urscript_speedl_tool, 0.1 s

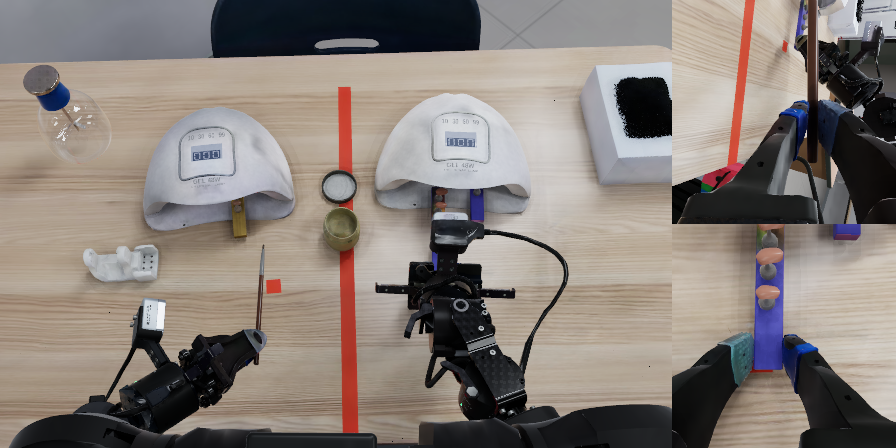R 116 835 308, 4 79 61, 100 0 -6, 17. L -105 725 186, 71 40 58, 41 -90 13, 6. Camera 867, -2 91 41, 100 3 0

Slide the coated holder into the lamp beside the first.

speedl(in_tool([0.085, 0.001, 0.038, 0.00, 0.10, 0.06]), a=5) # right
rq_move(255) # right
speedl(in_tool([0.000, 0.000, 0.000, 0.00, 0.00, 0.00]), a=5) # left
rq_move(255) # left
